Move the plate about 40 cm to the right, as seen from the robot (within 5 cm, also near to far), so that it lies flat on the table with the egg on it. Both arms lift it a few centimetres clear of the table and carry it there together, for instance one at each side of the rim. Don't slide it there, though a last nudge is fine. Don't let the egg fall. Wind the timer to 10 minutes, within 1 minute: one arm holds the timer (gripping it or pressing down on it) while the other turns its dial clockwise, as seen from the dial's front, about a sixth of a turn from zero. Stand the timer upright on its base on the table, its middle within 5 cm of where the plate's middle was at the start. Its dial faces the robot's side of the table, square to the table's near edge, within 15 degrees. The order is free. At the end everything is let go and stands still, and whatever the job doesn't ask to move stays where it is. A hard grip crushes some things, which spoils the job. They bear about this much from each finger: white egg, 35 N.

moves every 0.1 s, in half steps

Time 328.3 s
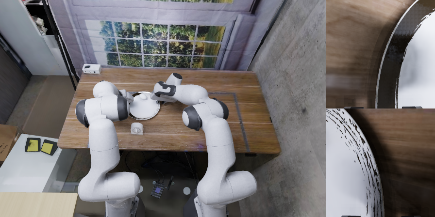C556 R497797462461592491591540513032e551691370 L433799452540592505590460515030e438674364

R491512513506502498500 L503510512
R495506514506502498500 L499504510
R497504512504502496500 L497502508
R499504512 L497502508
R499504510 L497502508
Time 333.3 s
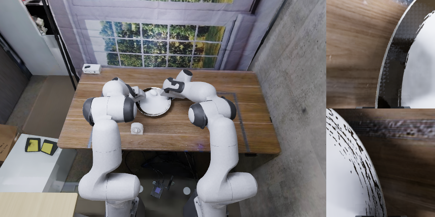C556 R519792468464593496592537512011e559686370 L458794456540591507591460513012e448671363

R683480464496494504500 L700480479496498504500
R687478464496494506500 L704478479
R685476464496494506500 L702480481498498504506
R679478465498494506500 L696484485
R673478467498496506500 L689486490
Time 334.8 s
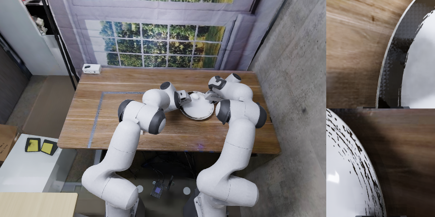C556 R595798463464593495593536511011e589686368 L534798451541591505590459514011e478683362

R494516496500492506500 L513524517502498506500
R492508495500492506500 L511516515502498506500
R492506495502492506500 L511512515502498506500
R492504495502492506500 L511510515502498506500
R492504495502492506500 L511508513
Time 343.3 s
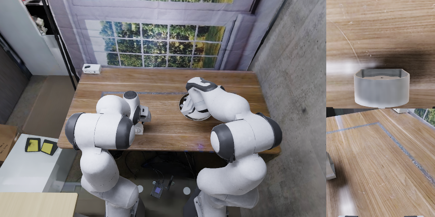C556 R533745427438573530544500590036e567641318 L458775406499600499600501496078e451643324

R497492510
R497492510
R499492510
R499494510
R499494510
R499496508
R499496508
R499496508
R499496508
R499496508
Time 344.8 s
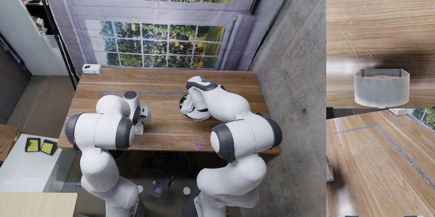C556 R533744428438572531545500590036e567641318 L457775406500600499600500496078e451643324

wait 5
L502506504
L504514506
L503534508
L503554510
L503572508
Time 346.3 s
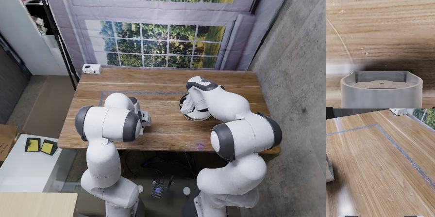C556 R533745428437572531544500590036e567641318 L458786405500600500600500496078e455647333

L503532518
L504524520
L504520520
L504520520
L505522518
L505522518
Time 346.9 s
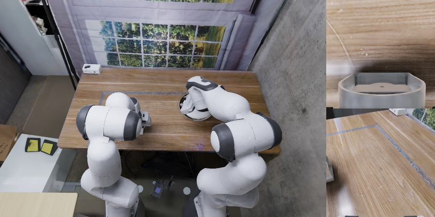C556 R533744428437572531544500590036e567641318 L458788406500600500600500496078e455648334

L503520516
L503518514
L503516512
L503516512
L503516510
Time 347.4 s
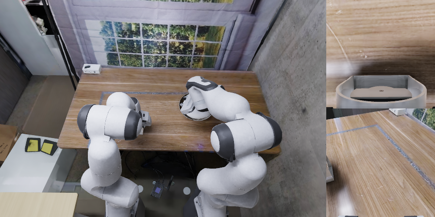C556 R533744428437572531544500590036e567641318 L458788406500600500600500496078e455648335

L501514510
L501512508
L501510508
L501510508
L501510508
L502508506
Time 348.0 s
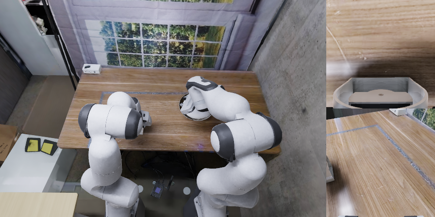C556 R533744428437572531544500590036e567641318 L458789407500600500600500496078e456649336

L502508504
L502506504
L500506504
L500506504
L500506504
L502506504
L502506504
L502504504
L500504504
L500504502
L500504502
L500504502
L502504502
L502504502
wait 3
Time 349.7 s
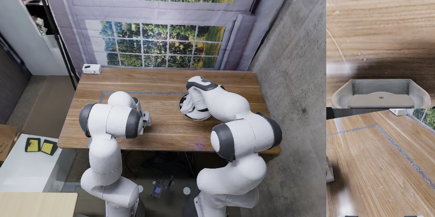C556 R533744428437571531544500590036e567641318 L458790407500600500600500496078e456649337

L500502502500500500495
L500500502500500500495
L500500500500500500491
L500500500500500500495
L500500500500500500495
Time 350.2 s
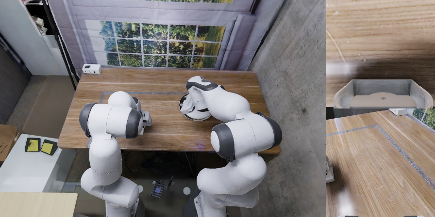C556 R533744428437571531544500590036e567641318 L458790407500600500600500496075e456649337

L500494500500500500495
L500486500500500500506
R498500500 L502466504
R496502500 L501446508500496500500
R478508502 L505424518492486495500
R462514503 L508402529486474493500
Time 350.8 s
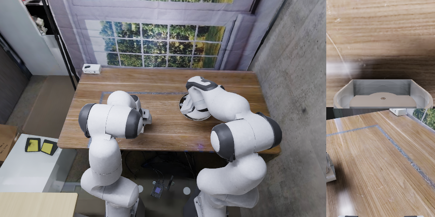C556 R532745428437571531544501590036e567641319 L458787410501600498600499498075e456649337

R429524507 L514396547479454486500
R407534513 L519400562473438482500
R384544517 L522422576465424479500
R374550519 L521446588459418479500
R374552523 L521472598457414479500
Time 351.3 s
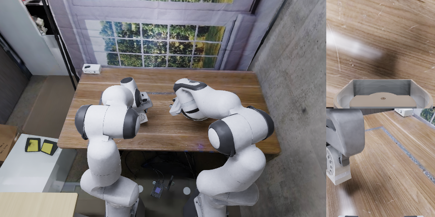C556 R517749428437571530544501590036e566643325 L463772420516597485594489533075e454648335

R378552525 L520494606454414478500
R381552531 L518508602453416480500
R385554537 L519510594453418480500
R395552542 L516504579459428485500
R404548545 L515496565463438485500
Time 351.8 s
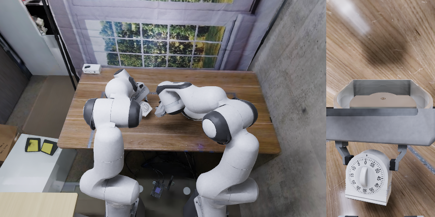C556 R493760431437572529543502590036e562652341 L467774437544587476559492580075e453660352

R431536541 L511488545473454490500
R451524534 L508482531478468494500
R474508526 L505480514484480497500
R489498519 L504478506488488499500
R495492514 L502480500492492501500
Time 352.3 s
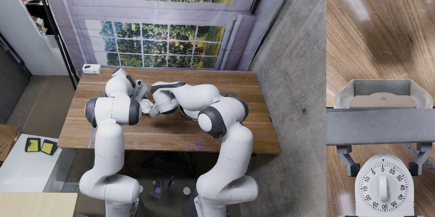C556 R486765435436571529544503590036e560658349 L469774442552582476546497589075e452664357

R497490510 L500480498492494501500
R497490508 L500482498494496502500
R498492506 L500482498494496502500
R496492504 L500482498494496502500
R496494502 L500482498494496502500
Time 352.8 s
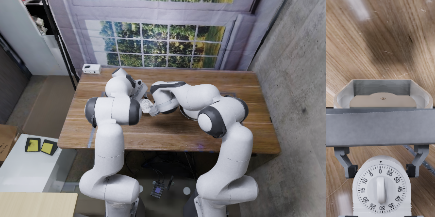C556 R486764436437571530545502589036e560658349 L469774442552582476545497589075e452664357

R496494502 L500482498494496502500
R496494502 L500482498494496502500
R496494502 L498482498494496502500
R496494502 L498486498
R496494502 L496490496
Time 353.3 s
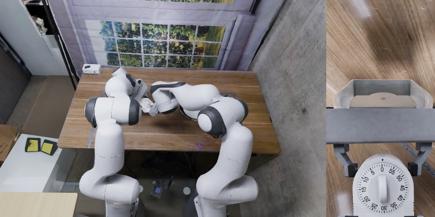C556 R486764436437571531545501589036e560658349 L469772443553581476544499590075e452664357

R496496500 L494494496
L494494494
L494494494
L496494494
L496494494
L496494494
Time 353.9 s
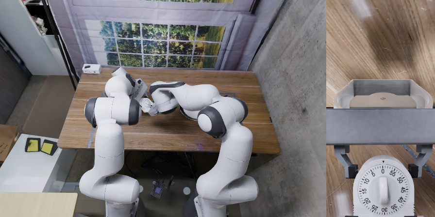C556 R485763436437572531545500590036e559658349 L469772443553581475543499590075e452664357

L496494494
L496496496
L496496496
L496496496
R498504504 L496496496
R492506505500498500500 L496496496
R479512512 L496496496
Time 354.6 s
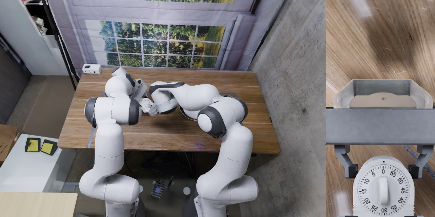C556 R485764436437572531543499590036e559659350 L469772443553581475543499590075e452664357

R466518520502498500500 L496496496
R458522525502498500500 L496496496
R454526527 L498498496
R458524525 L500500496
R466522524 L500502496
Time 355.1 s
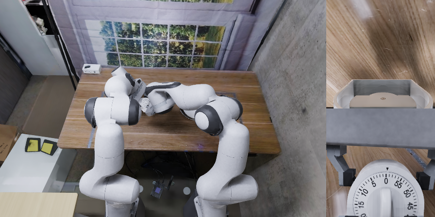C556 R479767438437571530541497591036e557663353 L469771443552582475544500590075e452664356

R476516520 L502502496
R485512519 L502502496
R491506513500504500495 L502502496
R495504512500504500495 L502502496
R497502508 L502502496
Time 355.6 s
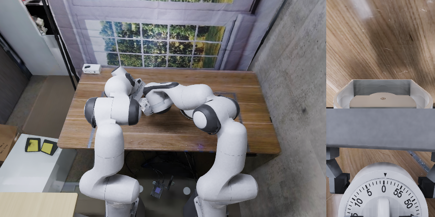C556 R477768440437571531541497591029e556665356 L469771443552582475544500590075e452664356

R498502506 L502502496
R498502506 L502502496
R498502506
R498502506
R498502506
R498502506
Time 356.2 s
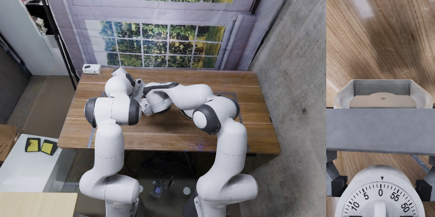C556 R477768440437571531541497591030e556665356 L469772442552582475544500590075e452664356

R498502504
R498502504
hold
R498500502498502500495
R498500500498502500495
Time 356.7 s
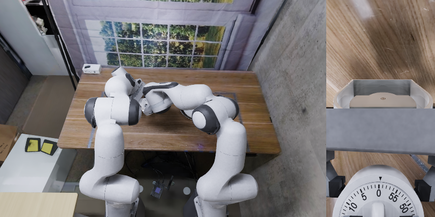C556 R476768441437571531542497591025e555666356 L469772442552582475544500590075e452663356

R500500500498502500495
R500500502498500500495
R500500500498500500494
R500500500498500500494
R502498500
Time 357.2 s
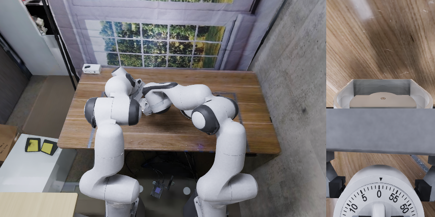C556 R476768441438572531542497591016e555666356 L468772442551582475543500590075e452663356

hold
hold
hold
hold
hold
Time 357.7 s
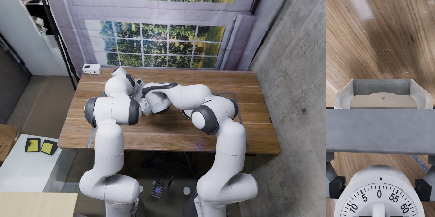C556 R476768441438572531542497591015e555666356 L468772442551582475543500590075e452663356

R502498498500500502495
R504498498500500502495
R504498498500500500495 L504498498
R504498500500500500495 L504498498
R504498500500500500495 L504498498
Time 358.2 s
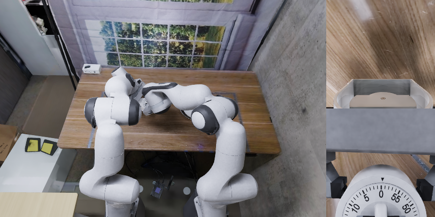C556 R476768441438572531542497591009e555666356 L468772442551582476543500590075e452663356

R504498500500500500495 L504498498
R504498500494506504507 L504498498
R504498500490512505500 L504498498
R504498500475528512500 L504498498
R504498500462542519500 L504498498
